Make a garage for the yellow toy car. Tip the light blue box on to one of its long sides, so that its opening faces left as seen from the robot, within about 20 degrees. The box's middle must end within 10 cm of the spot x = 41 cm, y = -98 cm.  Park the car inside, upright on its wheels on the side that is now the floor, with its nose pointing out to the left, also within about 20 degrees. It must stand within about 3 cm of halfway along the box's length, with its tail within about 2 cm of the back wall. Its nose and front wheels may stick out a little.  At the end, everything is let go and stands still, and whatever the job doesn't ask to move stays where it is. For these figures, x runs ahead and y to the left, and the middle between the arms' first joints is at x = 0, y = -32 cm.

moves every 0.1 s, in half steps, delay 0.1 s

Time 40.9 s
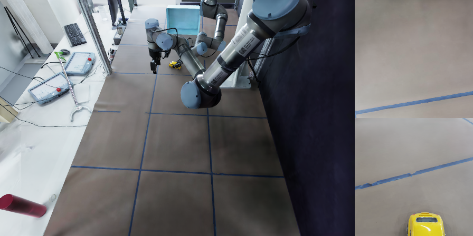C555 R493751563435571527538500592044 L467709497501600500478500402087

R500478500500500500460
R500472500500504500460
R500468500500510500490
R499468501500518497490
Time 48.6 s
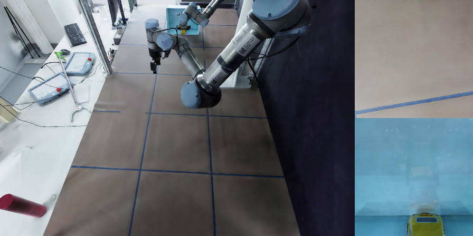C555 R515750700504571571600500495044 L467709497501600500478500402087

R500502497500498500526
R500502497500498500526
R499500499500500500526
R500500500500500500526
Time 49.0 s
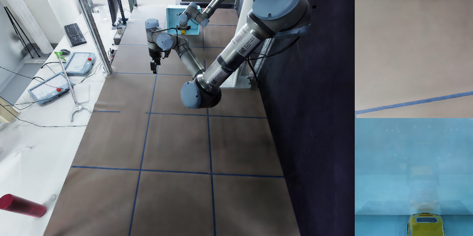C555 R514751700503571570600500496060 L467709497501600500478500402087

R500498503500500500510
R500498503
hold
R496490480
R490466428
R485432363
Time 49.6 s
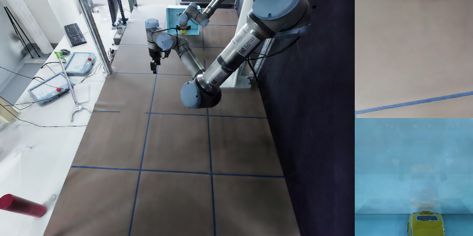C555 R514750699503571571600500495070 L467709497501600500478500402087

R486398309
R493380294
R499388319
R504418373
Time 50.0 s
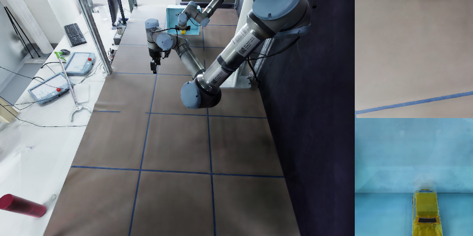C555 R512738677503571571600500495070 L467709497501600500478500402087

R504448422
R504472457
R502486477
R501494487
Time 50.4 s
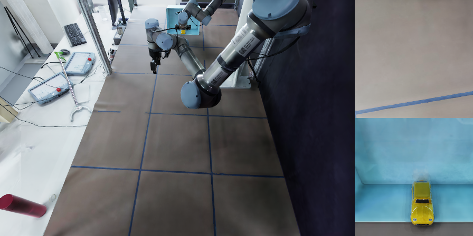C555 R513732669503571571600500495070 L467709497501600500478500402087

R501498493
hold
hold
R500504503
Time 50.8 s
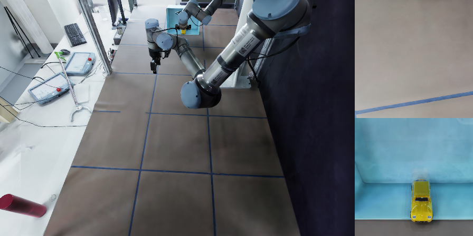C555 R513731667503571570600500496070 L467709497501600500478500402087

R500502503
R500502503
R499502504
R500502503
hold
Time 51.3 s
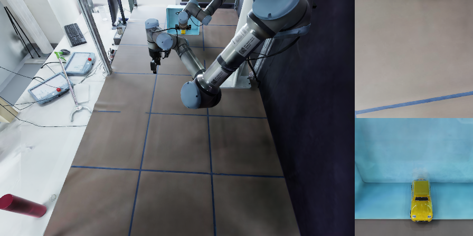C555 R513732667503571570600500496070 L467709497501600500478500402087

hold
hold
hold
hold
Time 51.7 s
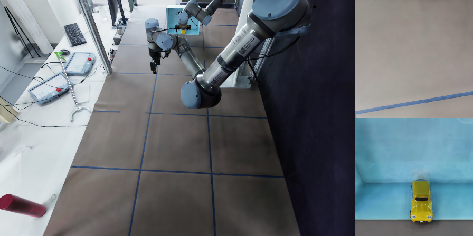C555 R513732668503571570600500496070 L467709497501600500478500402087

hold
hold
hold
hold
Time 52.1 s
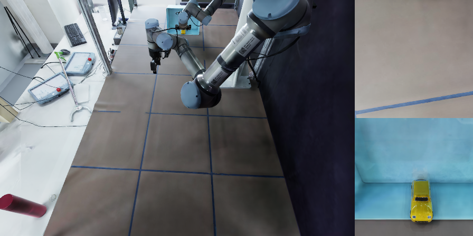C555 R513732668503571570600500495070 L467709497501600500478500402087

hold
hold
hold
hold
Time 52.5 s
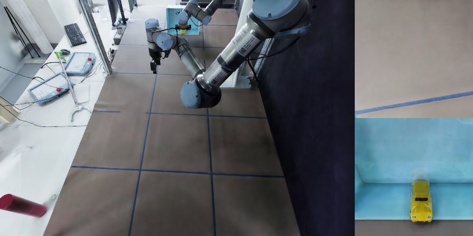C555 R513732668503571571600500495070 L467709497501600500478500402087

done
